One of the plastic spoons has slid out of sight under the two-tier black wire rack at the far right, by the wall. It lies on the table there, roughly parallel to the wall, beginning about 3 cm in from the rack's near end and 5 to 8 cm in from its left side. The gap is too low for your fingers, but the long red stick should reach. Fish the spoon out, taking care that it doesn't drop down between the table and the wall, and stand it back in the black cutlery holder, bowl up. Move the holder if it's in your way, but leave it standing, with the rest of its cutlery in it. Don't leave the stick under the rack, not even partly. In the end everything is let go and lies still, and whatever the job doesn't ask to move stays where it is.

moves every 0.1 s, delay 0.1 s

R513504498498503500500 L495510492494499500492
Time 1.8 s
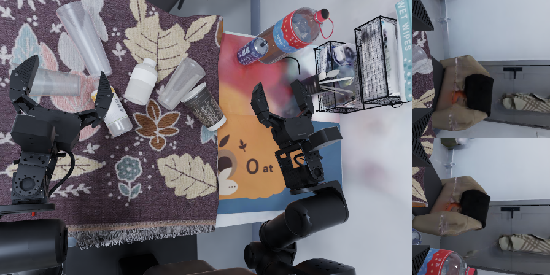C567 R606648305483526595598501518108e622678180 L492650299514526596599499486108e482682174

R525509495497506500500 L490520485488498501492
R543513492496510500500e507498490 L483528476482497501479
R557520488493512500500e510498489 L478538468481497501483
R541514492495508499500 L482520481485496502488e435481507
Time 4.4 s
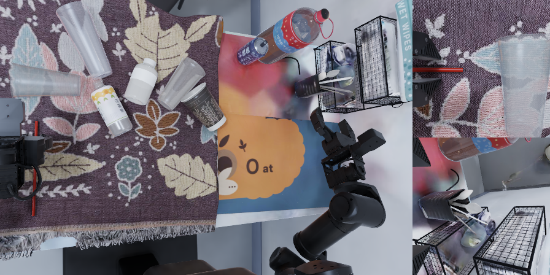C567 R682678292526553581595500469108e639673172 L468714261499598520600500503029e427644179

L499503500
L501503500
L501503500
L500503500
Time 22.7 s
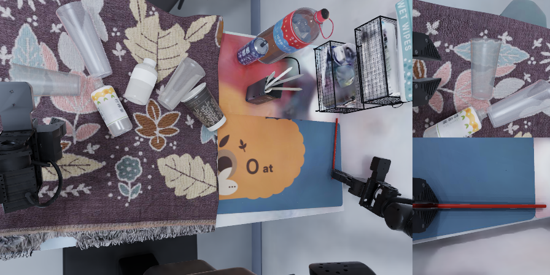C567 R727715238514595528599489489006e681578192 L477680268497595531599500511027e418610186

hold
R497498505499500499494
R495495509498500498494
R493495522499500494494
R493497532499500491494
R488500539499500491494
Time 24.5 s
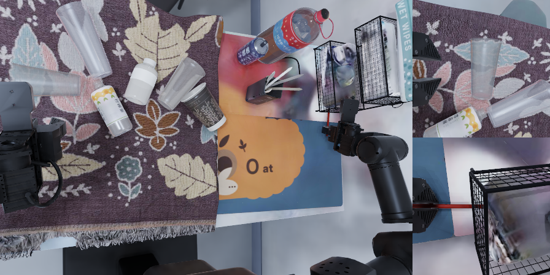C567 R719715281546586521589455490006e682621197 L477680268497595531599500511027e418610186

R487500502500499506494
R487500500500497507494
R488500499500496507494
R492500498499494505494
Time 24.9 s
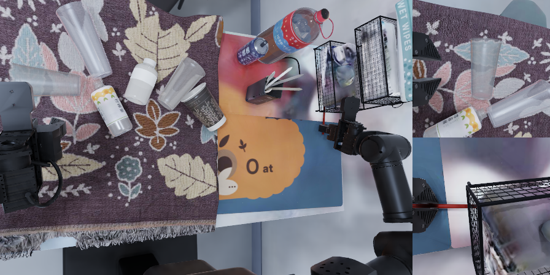C567 R714715282538590522593463492006e682619197 L477680268497595531599500511027e418610186

R496500498499493504494
R500500498499492504494
R503499498499492503494
R504499498499491501494
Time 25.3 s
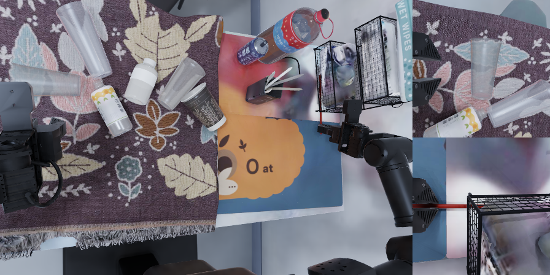C567 R712715282527593526596471503006e684612197 L477680268497595531599500511027e418610186

R504500498498491500494
R504501497498491500494
R503501499499491501494e500484503
R506500498498491500494
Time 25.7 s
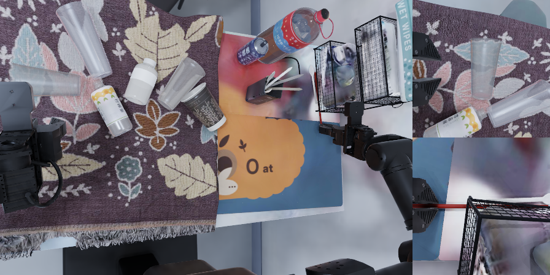C567 R712715282521594528595473517006e684605197 L477680268497595531599500511027e418610186

R506500499499491500494
R505500500499491500494
R507500498499492499494
R504501499499496499494
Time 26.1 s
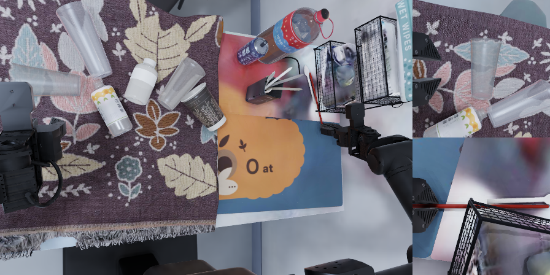C567 R714715283517594530592474529006e684602198 L477680268497595531599500511027e418610186

R503501498
hold
hold
hold
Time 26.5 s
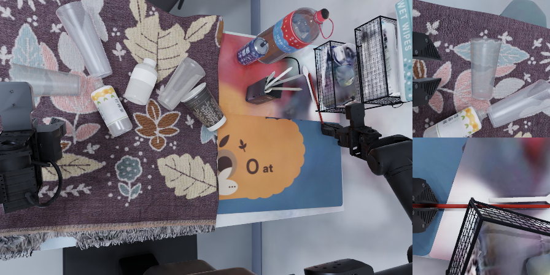C567 R714715282517594529592474530006e684602198 L477680268497595531599500511027e418610186

hold
R499500504501499499494
R498500509
R499500509501495498494
R500499508501492498494
R505499503501489497494
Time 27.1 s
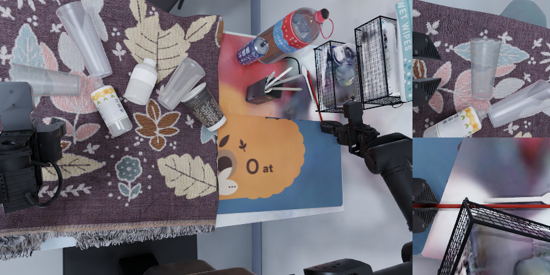C567 R714715286518593531589471536006e684604198 L477680268497595531599500511027e418610186

R506499502501488497494
R510500498500487496494
R508500501500487496494
R509501500500487496494
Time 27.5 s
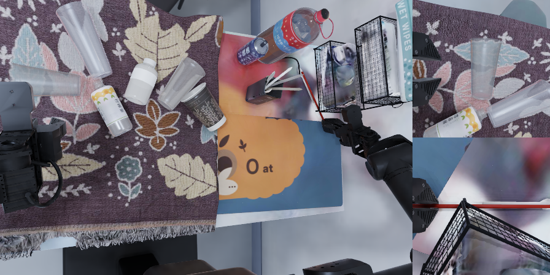C567 R716714287515592537579466552006e684600199 L477680268497595531599500511027e418610186

R508501501501487497494
R509501500501487497494
R509500501501488497494
R508500502501489497494
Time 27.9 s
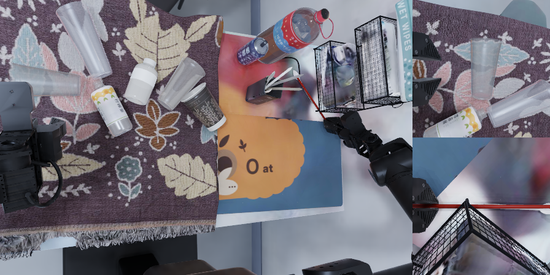C567 R719714289511590541566462565006e684601199 L477680268497595531599500511027e418610186

R507501502501489498494
R506500504502489498494
R506499505502490498494
R504499504502491499494
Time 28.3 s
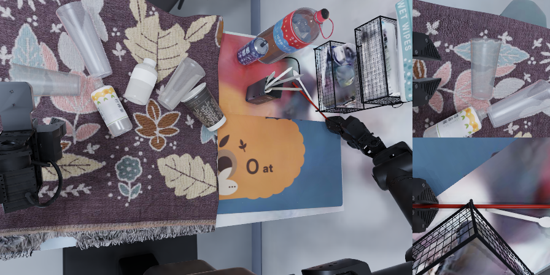C567 R721715290507590544552459575006e684605197 L477680268497595531599500511027e418610186

R504499504502492499494
R504499501501500500494
R502498498500509501494
R500498490497514502494
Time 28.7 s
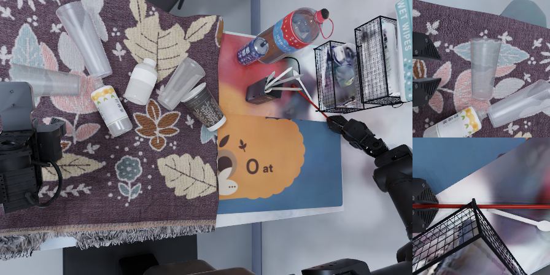C567 R722714290507589546551458575006e684607197 L477680268497595531599500511027e418610186

R499500483495516504494
R500500477493519505494
R501498475493522506494
R500496468494523508494
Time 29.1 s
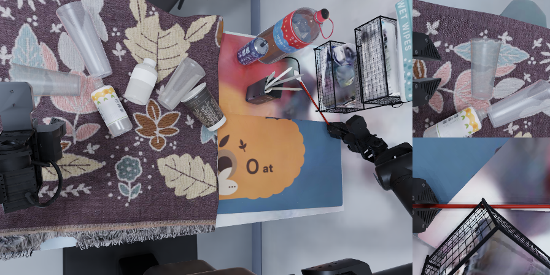C567 R723715282512593536573467560006e683597199 L477680268497595531599500511027e418610186

R499497461495522509494
R501498453495521508494
R501498449495520509494
R500499445496516509494
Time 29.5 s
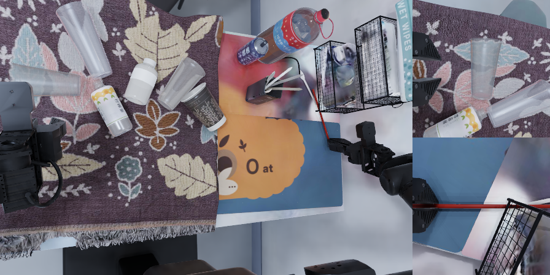C567 R722715262507597524594485531006e682587198 L477680268497595531599500511027e418610186

R500499444497512508494
R500500443498510507494
R500499445498509506494
R500499458498506505494
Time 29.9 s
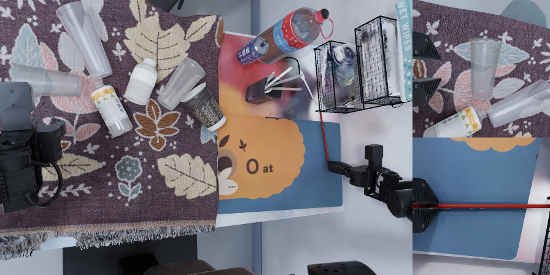C567 R720715240500598521599497516006e681580194 L477680268497595531599500511027e418610186

R500499471499504503494
R500499487500503502494
R500499496
R501498502
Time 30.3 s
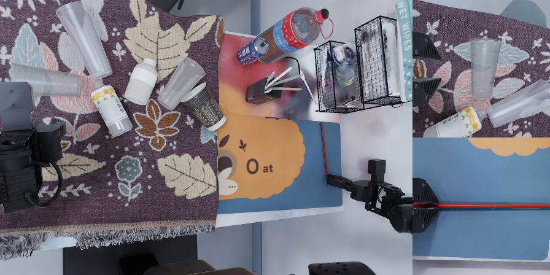C567 R720715232497598520599500513006e681578192 L477680268497595531599500511027e418610186

R501499502
R501499502
R501498502
hold
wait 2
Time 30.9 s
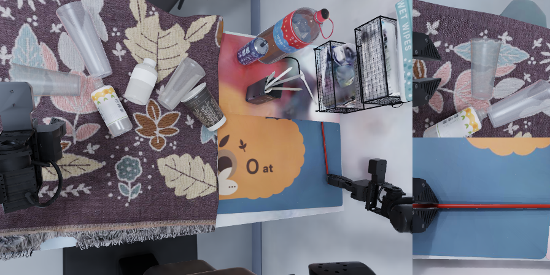C567 R720715233497598520599500512006e681578192 L477680268497595531599500511027e418610186

hold
R500499500500500500514
R500498500500500500510
R499494501500500500515
R498491503500500500510
R493483512501499500513
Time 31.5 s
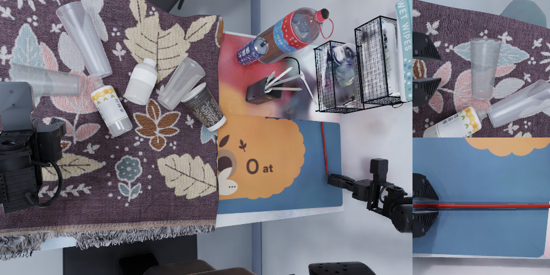C567 R720713233498598520599500512018e680576192 L477680268497595531599500511027e418610186

R488476520502499500509
R476481536507498500507
R465491547510497500500
R456497553512496501500
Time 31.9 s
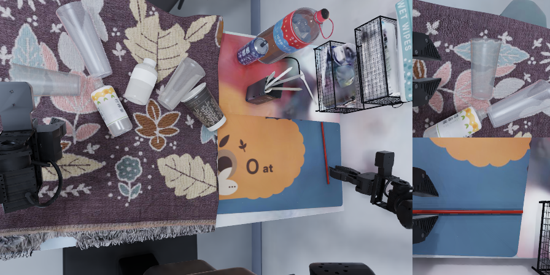C567 R712705246498596528599498514030e678572192 L477680268497595531599500511027e418610186

R455497556513496501500
R454498555512496501500
R455498555512495501500
R460500557509494500500
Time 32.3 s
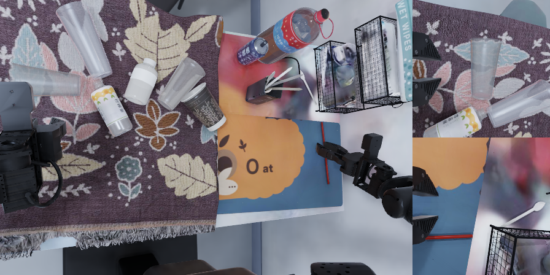C567 R696704269497589545598494519030e680576193 L477680268497595531599500511027e418610186

R466502557507494498500
R476503561503494496500
R483506560499493495500e510558512
R483505559499491495500e508584505
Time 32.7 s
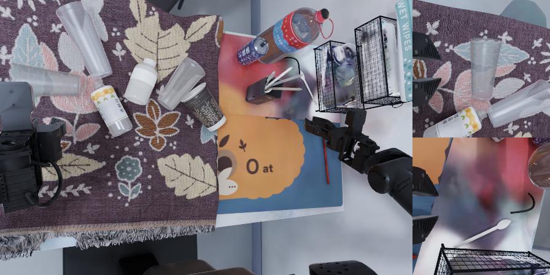C567 R687706292499589546595487529030e682592196 L477680268497595531599500511027e418610186

R495501541500497497500
R501498538501499498500
R501498535499498497500
R493501542497498500500
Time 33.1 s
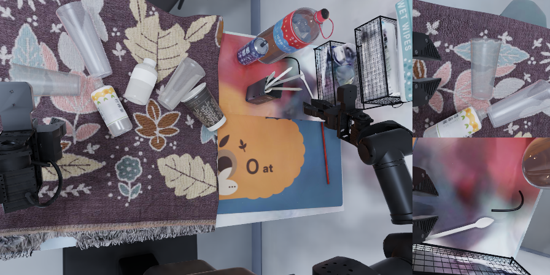C567 R688709304502590543592482535030e682616200 L477680268497595531599500511027e418610186

R497501547495495498500
R499502545494495498500
R502502540493495499500
R504502533494496500500
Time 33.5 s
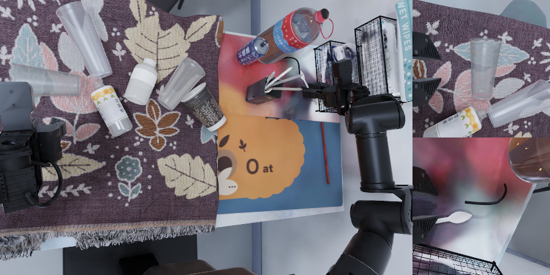C567 R689711321501595532588484544030e670629220 L477680268497595531599500511027e418610186

R504501527495498499500
R503500514497499499500
R499499506
hold
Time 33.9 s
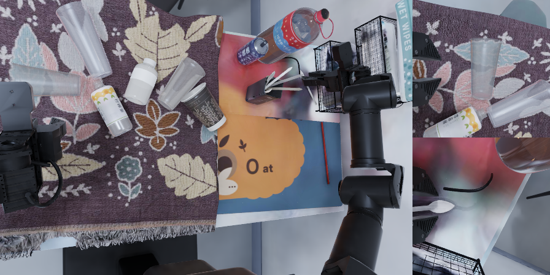C567 R690711328500596528587486547030e661628232 L477680268497595531599500511027e418610186

hold
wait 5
R499502502
R499504504500499501500
R498504505
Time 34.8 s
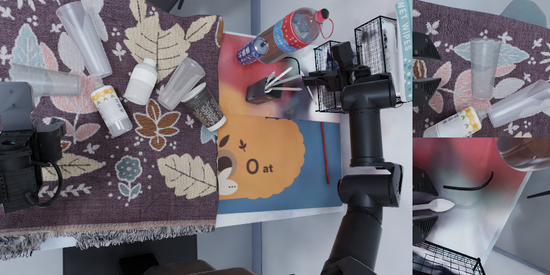C567 R690712329500596528587486547030e660628233 L477680268497595531599500511027e418610186

R500505504499499501500
R498506504
R499505503
R500503501
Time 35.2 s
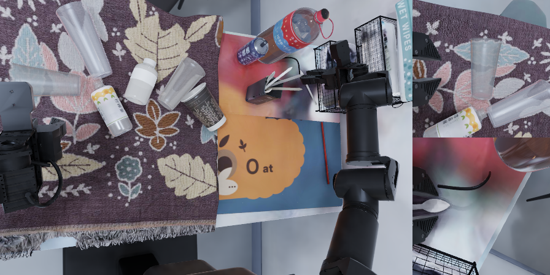C567 R689714330499596527586488549030e656628236 L477680268497595531599500511027e418610186

hold
R501502500
R500503500
R500503500
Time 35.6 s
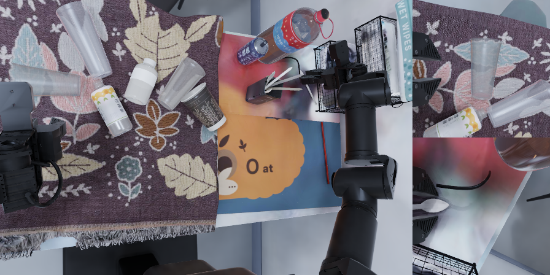C567 R689715330498596527586488549030e655628237 L477680268497595531599500511027e418610186

R500503500
R500503500
R500503500
R500500500
